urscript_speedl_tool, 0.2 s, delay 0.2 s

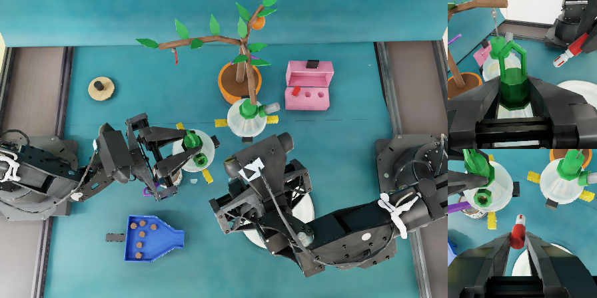R 33 546 103, -32 74 59, 90 4 44, 14. L -56 561 166, 90 14 41, 41 4 -91, 24. Camera 796, 0 97 26, 100 0 0

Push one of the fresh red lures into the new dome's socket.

speedl(in_tool([-0.008, -0.012, 0.031, -0.01, 0.03, -0.03]), a=5) # right
rq_move(255) # right
speedl(in_tool([0.000, 0.000, 0.000, 0.00, 0.00, 0.00]), a=5) # left
rq_move(255) # left
